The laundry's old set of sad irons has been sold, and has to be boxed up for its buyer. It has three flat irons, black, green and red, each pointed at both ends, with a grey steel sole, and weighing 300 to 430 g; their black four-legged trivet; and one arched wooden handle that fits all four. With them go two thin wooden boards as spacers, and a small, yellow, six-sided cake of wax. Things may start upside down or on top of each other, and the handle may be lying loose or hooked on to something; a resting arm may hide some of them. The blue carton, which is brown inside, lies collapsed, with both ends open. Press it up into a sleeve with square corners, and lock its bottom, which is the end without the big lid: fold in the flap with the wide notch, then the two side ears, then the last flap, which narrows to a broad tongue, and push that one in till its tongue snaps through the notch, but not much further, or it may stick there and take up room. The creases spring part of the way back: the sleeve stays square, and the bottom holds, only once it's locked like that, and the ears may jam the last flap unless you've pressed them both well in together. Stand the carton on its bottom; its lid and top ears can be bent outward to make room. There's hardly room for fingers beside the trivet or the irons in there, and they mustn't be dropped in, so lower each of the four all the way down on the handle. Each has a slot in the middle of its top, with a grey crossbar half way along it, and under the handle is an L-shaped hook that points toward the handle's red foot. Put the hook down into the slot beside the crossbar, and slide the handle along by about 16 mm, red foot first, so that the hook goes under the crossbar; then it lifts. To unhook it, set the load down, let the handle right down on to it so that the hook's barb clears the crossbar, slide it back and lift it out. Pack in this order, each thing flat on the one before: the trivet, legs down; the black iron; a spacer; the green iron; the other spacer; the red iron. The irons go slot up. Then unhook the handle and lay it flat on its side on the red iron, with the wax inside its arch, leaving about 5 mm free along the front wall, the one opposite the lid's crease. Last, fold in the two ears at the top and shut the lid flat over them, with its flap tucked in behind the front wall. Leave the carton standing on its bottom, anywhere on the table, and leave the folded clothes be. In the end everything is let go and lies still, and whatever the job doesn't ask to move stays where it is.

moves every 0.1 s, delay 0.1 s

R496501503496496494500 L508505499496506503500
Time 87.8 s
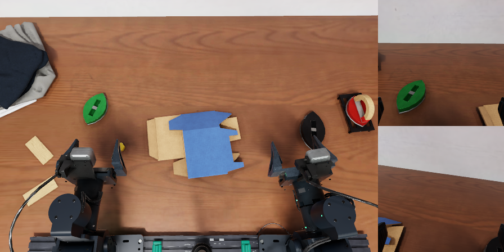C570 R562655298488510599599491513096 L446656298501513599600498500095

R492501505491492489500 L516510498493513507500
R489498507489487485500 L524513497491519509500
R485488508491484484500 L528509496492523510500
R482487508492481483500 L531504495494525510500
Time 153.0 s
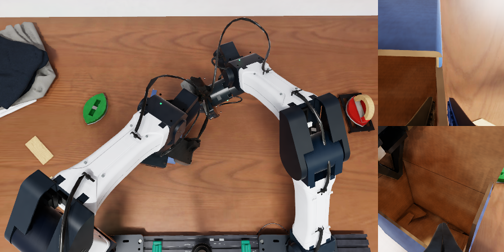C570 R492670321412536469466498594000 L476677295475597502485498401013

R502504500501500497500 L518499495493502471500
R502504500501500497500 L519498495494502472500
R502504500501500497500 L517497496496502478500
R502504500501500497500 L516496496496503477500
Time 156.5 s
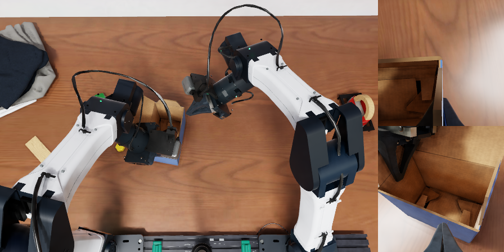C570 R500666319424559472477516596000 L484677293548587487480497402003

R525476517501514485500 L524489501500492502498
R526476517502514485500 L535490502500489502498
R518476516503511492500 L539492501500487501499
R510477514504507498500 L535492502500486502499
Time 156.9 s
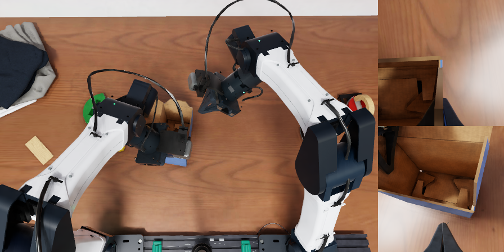C570 R508665320437574476491524597000 L492676293548587488483496402003

R503478512504505503500 L525493503500487502499
R500477511505503506500 L519494504500487503499
R499476511505503507500 L518494504500489502499
R498476511505503507500 L518495503501491501499
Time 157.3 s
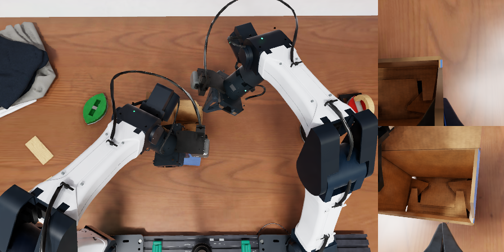C570 R511665321440577478495524597000 L501676293548587492493495400002

R498478508504502507500 L516495503501492501499
R496483504502501506500 L513495503501493501499
R496491501501500505500 L509496504501494502499
R497497500 L507499504501495501499
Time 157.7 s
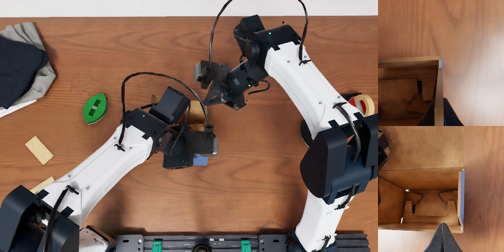C570 R511660323436575483497520598000 L505676292548587495498495400002

L506502504501496501499
L505505504501497501499
L503506503501498502499
R501502500 L501506501
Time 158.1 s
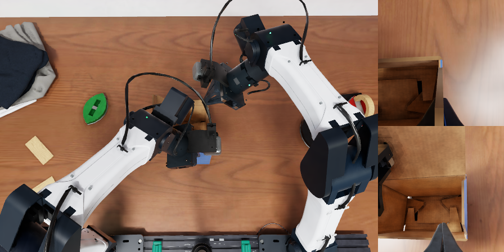C570 R510659323435574482496520598000 L507676293549587496501495400002

R501502500 L500505500500498502499
R501502499 L500505500
L499505500500498503499
L499505499500498503499
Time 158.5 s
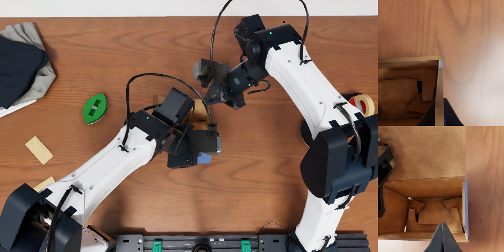C570 R510659323435574482496520598000 L507676294549587497501496400002

R501502499 L499504499500498503499
R500502499 L499504500
R500502499 L498503500
L498503500
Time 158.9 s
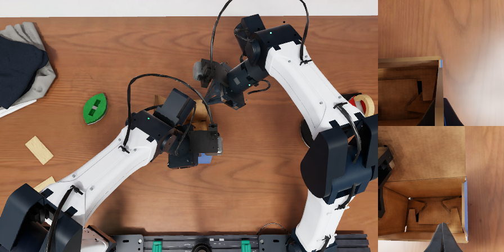C570 R510659323435574482496520598000 L508676294549587497501497400002

L498503500
L498503500
L498503500
L498503500
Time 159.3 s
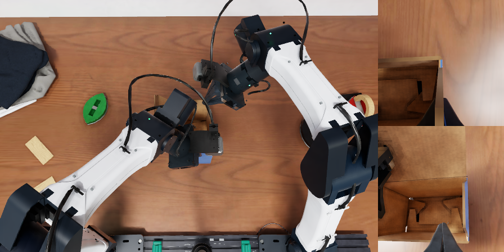C570 R510659323435574482496521598000 L508676294548587498501497400002

L497503500
R495508500 L497503500
R489516499 L497503500
R486522498 L497503500
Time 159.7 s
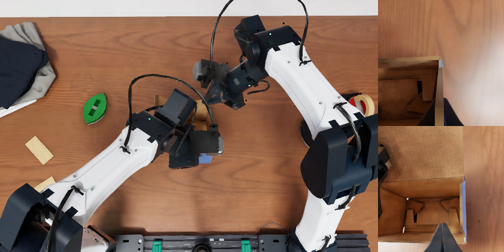C570 R510660324434574484496518598000 L508676294548587498502497400002

R483524495497500498500 L497503500
R487517494496500498500 L497503500
R493513495496500498500 L497503500
R498510505496501498500 L497503500
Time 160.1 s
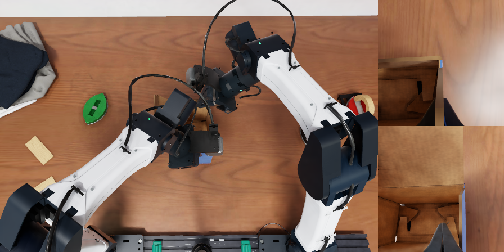C570 R506665324434573484496517598000 L508676294548587498502497400002

R498509513497501498500 L497503500
R498508513497501498500 L497503500
R498510516497501498500 L497503500
R498511517497500498500 L497503500
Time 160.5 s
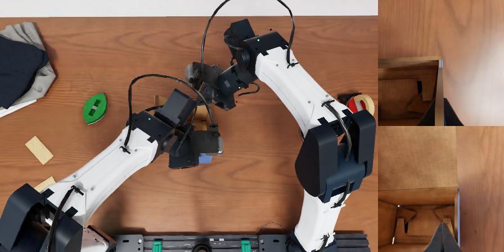C570 R505664325434573484496518598000 L508676294548587498502497400002

R498512518 L497503500
R499513517 L497503500
R500514515 L497503500
R501515514 L497503500
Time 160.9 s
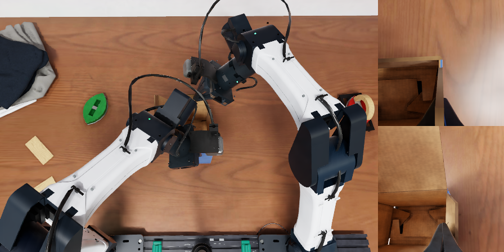C570 R504664329434573483496519598000 L508676294548587498502497400002

R501515514 L497503500
R501516514 L497503500
R501515512 L497503500
R501513509 L497503500
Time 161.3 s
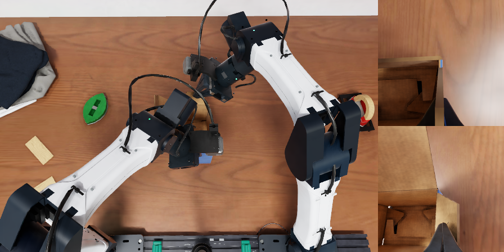C570 R504666332434573483496519598000 L508676294548587498502497400002

R501512507 L497503500
R501512507 L497503500
R501512506 L497503500
R501512506 L497503500
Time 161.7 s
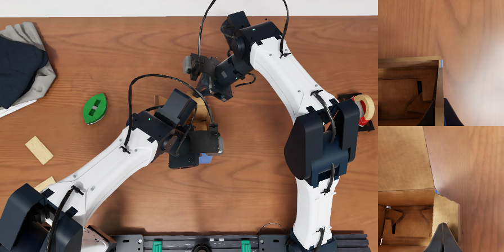C570 R504666332434573483496519598000 L508676294548587498502497400002

R501511504 L497503500
R501508502 L497503500
R501504501 L497503500
R501502501 L497503500
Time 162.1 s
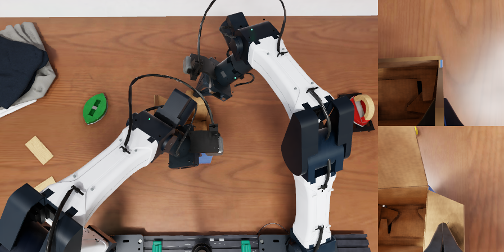C570 R504668333435574482496520598000 L508676294548587498502497400002

L497503500
L497503500
L497503500
L497503500
R504486501500501500500 L497503500499499501521
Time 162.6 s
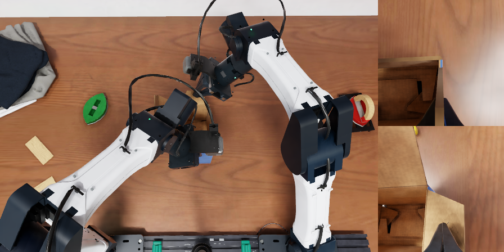C570 R504669333435574482496520598000 L508676294548587498502497400002

R508472501500502499500 L497503500499499501521
R509459503502503500500 L499499502501500501513
R518462504503505500514 L500493504503501499500
R527467503503508499507 L500493505503501499500
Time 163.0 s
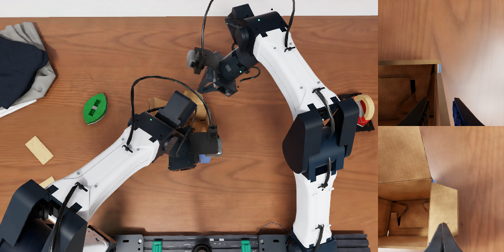C570 R507662334436575482499522597002 L507679292547588496503493400022

R533470501503510498500 L501494505503501499500
R538471498505511498500 L501479505504501499509
R540476493504512497500 L501464504503501499509
R541485492502513497500 L504450508505501498505
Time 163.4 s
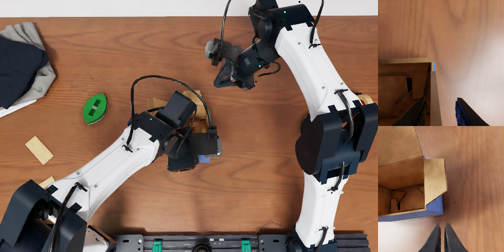C570 R519658336437577490509521597005 L506678291545589493504490401028

R541491494502515496507 L508440512508501495510
R541494493501515496507 L508437512509501494509
R541494492501515496500 L506439510508501494500
R541493493501516497505 L497445514507497496505
